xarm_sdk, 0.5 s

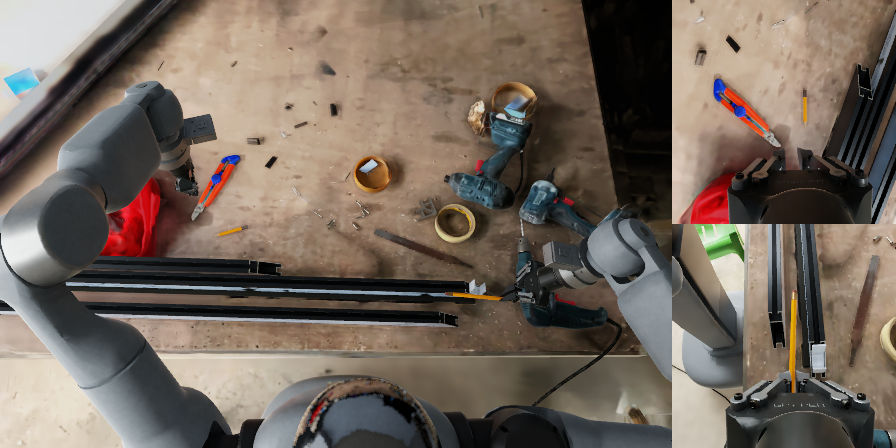R 269 -335 126, -8 42 -90, 99 -9 -13, 6. L 510 301 190, 0 0 -100, -97 -26 0, 17. Camera 54 29 1257, 33 -2 -94, -4 -100 1
right.set_servo_cartesian([269.4, -335.4, 125.8, -172.0, -24.1, 81.4])
right.set_gripper_position(52)
left.set_servo_cartesian([510.3, 301.4, 190.5, 179.7, -0.1, -75.2])
left.set_gripper_position(138)

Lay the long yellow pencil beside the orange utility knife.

right.set_servo_cartesian([309.7, -306.5, 125.9, -173.5, -26.9, 80.9])
right.set_gripper_position(0)
left.set_servo_cartesian([510.5, 301.4, 190.7, 179.7, -0.1, -75.2])
left.set_gripper_position(139)
